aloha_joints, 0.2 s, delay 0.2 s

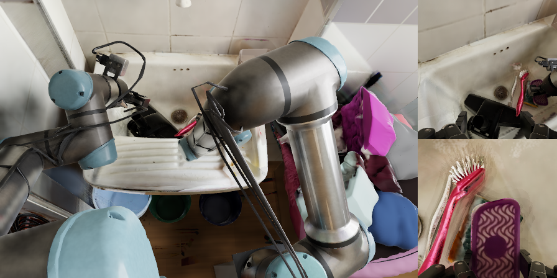R joints -74 -141 -116 -10 87 -127, 549 -222 -213, 5 -4 -100, -60 -80 0, 61. L joints -85 -100 -126 -18 69 -144, 560 47 119, 44 -32 -84, -59 -80 0, 71. Camera 83 7 862, 37 -18 -91, -22 -97 10
[-1.491, -1.742, -2.207, -0.307, 1.205, -2.506, 0.81, -1.285, -2.465, -2.028, -0.182, 1.517, -2.211, 0.70]

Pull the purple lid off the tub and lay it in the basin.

[-1.491, -1.742, -2.207, -0.307, 1.205, -2.506, 0.81, -1.286, -2.471, -2.025, -0.177, 1.516, -2.212, 0.85]
